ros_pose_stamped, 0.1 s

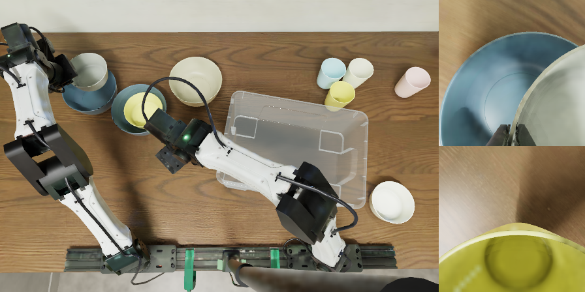R 283 142 114, 24 23 -94, 71 -70 1, 75. L 496 471 141, 45 8 -89, 46 -87 16, 5. Camera 25 40 904, 32 -1 -95, 0 -100 1
right_pose: {position: {x: 0.2832, y: 0.1424, z: 0.1144}, orientation: {x: -0.909, y: -0.383, z: -0.155, w: 0.061}}
right_gripper: {position: 0.0748}
left_pose: {position: {x: 0.4963, y: 0.4714, z: 0.1407}, orientation: {x: 0.939, y: 0.250, z: 0.234, w: 0.022}}
left_gripper: {position: 0.0052}

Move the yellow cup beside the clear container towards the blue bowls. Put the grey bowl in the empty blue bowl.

right_pose: {position: {x: 0.2831, y: 0.1424, z: 0.1131}, orientation: {x: -0.909, y: -0.383, z: -0.155, w: 0.061}}
right_gripper: {position: 0.0577}
left_pose: {position: {x: 0.4902, y: 0.4800, z: 0.1277}, orientation: {x: 0.940, y: 0.260, z: 0.219, w: 0.023}}
left_gripper: {position: 0.0000}
